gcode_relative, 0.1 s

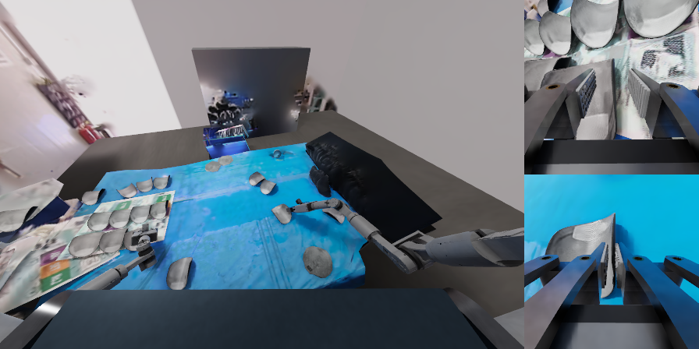R 598 -181 51, 40 50 -77, 46 -83 -31, 8. L 456 667 51, 50 60 -63, 43 -80 -42, 37. Base. Camera 57 -2 869, 73 0 -68, 0 -100 0

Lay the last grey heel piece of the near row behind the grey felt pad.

T1 G91 G1 X0.0 Y0.0 Z0.0 A0.0 B0.0 C0.0 S0.0
T2 G91 G1 X0.0 Y0.0 Z0.0 A0.0 B0.0 C0.0 S35.6
